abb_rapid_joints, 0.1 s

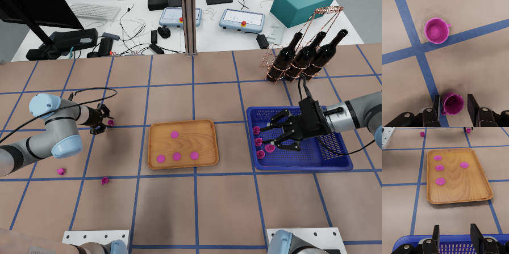R joints 61 -95 127 -97 -49 -128, 416 -248 171, 2 73 -68, 100 -3 0, 44. L joints -68 -111 -124 -20 80 -54, 570 405 23, 28 -8 -96, 92 -26 29, 39. Camera 225 -13 697, 41 3 -91, -2 -100 -5
T_ROB_R: MoveAbsJ [60.7,-94.7,126.6,-97.2,-48.8,-128.1], vmax, fine, tool0;
T_ROB_R: g_MoveTo 43.6;
T_ROB_L: MoveAbsJ [-68.4,-111.2,-123.6,-19.8,80.0,-54.4], vmax, fine, tool0;
T_ROB_L: g_MoveTo 38.9;

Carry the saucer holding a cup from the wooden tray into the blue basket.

T_ROB_R: g_MoveTo 44.1;
T_ROB_L: MoveAbsJ [-68.4,-111.7,-123.5,-19.5,80.0,-54.5], vmax, fine, tool0;
T_ROB_L: g_MoveTo 37.2;
